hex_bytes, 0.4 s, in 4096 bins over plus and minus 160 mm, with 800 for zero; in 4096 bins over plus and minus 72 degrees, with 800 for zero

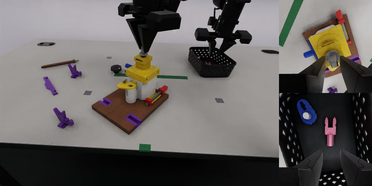R 308 229 579, 1 99 13, 99 1 -12, 28. L 13 136 385, 0 100 1, 48 1 -88, 24. Camera 301, 1 60 80, 100 -2 0

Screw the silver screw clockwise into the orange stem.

800800800800800800A817FD80D8047F880331BB3F
